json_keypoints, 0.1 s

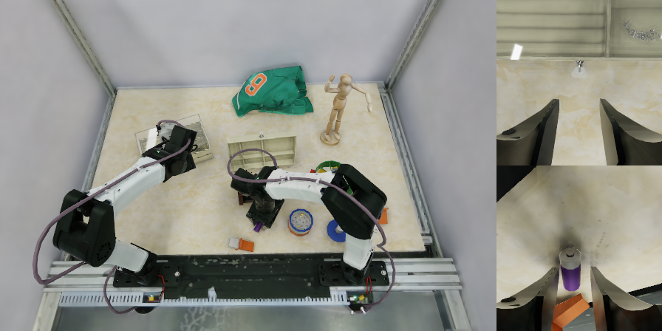R 154 -38 17, 6 -5 -100, -49 -87 2, 32. L 333 228 95, 62 25 -74, 37 -93 -1, 39. Camera -165 -23 952, 50 2 -87, 0 -100 -3
{"right": {"points": [146.8, -31.5, 136.3, 166.6, -15.1, 16.2, 141.2, -60.1, 17.0]}, "left": {"points": [258.3, 197.5, 184.0, 343.9, 200.3, 94.9, 321.9, 255.6, 95.4]}}

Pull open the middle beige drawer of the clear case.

{"right": {"points": [147.6, -30.5, 146.9, 167.5, -14.0, 26.8, 141.8, -59.6, 27.7]}, "left": {"points": [258.2, 197.3, 183.9, 344.2, 199.9, 95.0, 321.8, 255.9, 95.5]}}
